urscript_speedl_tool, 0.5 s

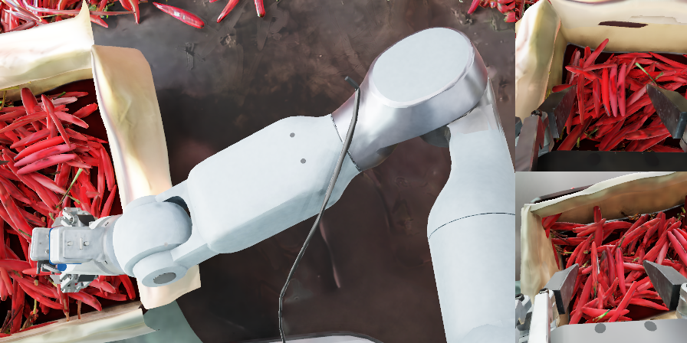R -306 968 28, -63 77 -1, -2 0 100, 73. L -402 969 199, 58 79 20, 33 0 -94, 74. Camera 1242, 0 99 15, 100 0 0

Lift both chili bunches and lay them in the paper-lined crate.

speedl(in_tool([-0.001, -0.001, 0.000, 0.00, 0.00, 0.00]), a=5) # right
rq_move(69) # right
speedl(in_tool([0.000, 0.000, 0.000, 0.00, 0.00, 0.00]), a=5) # left
rq_move(69) # left
